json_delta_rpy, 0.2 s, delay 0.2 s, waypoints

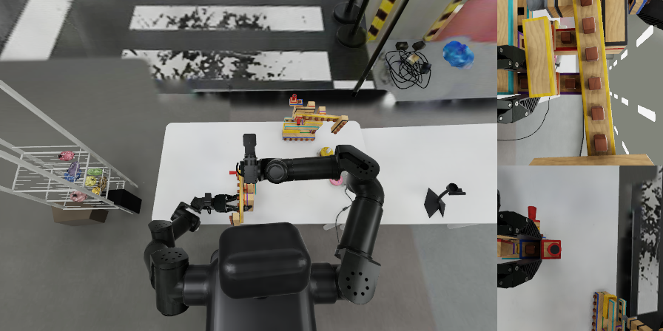R 454 16 318, 45 1 -89, 2 -100 0, 31. L 325 19 141, 1 -100 0, -100 -1 -1, 31. Camera 47 22 1337, 37 0 -93, -2 -100 -1

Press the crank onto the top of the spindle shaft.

{"right": {"position": {"x": 0.7, "y": -0.2, "z": -1.0}, "rotation": {"roll": 0.0, "pitch": 0.4, "yaw": 0.4}, "grip": 0.00}, "left": {"position": {"x": 0.1, "y": 0.1, "z": 0.0}, "rotation": {"roll": 0.0, "pitch": -0.1, "yaw": -0.3}, "grip": 0.00}}
